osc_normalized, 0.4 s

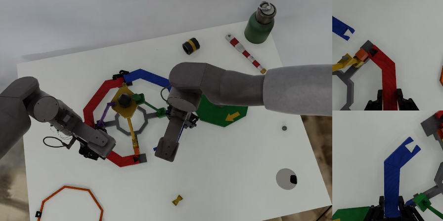R 409 -63 36, -1 1 -100, 56 83 0, 26. L 373 160 31, -35 -35 -87, -71 71 0, 26. Camera 156 33 960, 31 -6 -95, -21 -98 0

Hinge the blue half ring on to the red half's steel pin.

[-0.003, -0.003, -0.033, 0.000, 0.000, 0.000, 1.00, 0.000, 0.000, 0.000, 0.000, 0.000, 0.000, 1.00]
